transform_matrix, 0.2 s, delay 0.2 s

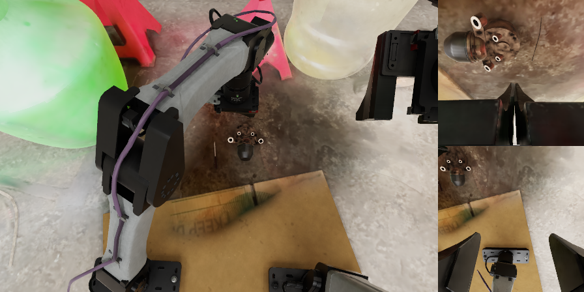R 268 -237 325, 46 2 -89, -1 -100 -3, 87. L 391 -47 100, 2 -1 -100, 100 1 2, 0. Camera 78 1 629, 38 4 -92, 5 -100 -2
right matrix: 0.887 -0.009 0.462 0.268 -0.020 -1.000 0.019 -0.237 0.462 -0.026 -0.887 0.325; gripper: 0.087
left matrix: -0.010 1.000 0.025 0.391 1.000 0.010 -0.013 -0.047 -0.014 0.025 -1.000 0.100; gripper: 0.000

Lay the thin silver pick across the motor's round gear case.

right matrix: 0.887 -0.009 0.462 0.268 -0.020 -1.000 0.019 -0.237 0.462 -0.026 -0.887 0.326
left matrix: 0.251 0.968 0.011 0.349 0.968 -0.251 -0.014 -0.012 -0.011 0.014 -1.000 0.090; gripper: 0.032
